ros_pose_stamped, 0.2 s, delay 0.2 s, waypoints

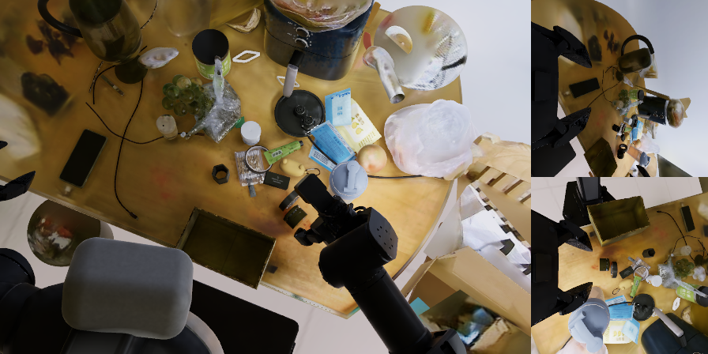R 389 -198 143, 16 32 -93, 91 -40 1, 75. L 265 448 234, 75 -30 -59, -37 -93 0, 92. Camera 131 -184 1410, 24 9 -97, 37 -93 0
right_pose: {position: {x: 0.3891, y: -0.1977, z: 0.1430}, orientation: {x: -0.823, y: -0.537, z: -0.157, w: 0.094}}
right_gripper: {position: 0.0754}
left_pose: {position: {x: 0.2655, y: 0.4482, z: 0.2344}, orientation: {x: 0.877, y: -0.168, z: 0.443, w: 0.086}}
left_gripper: {position: 0.0924}

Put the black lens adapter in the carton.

right_pose: {position: {x: 0.3884, y: -0.1906, z: 0.1251}, orientation: {x: -0.822, y: -0.541, z: -0.152, w: 0.095}}
right_gripper: {position: 0.0762}
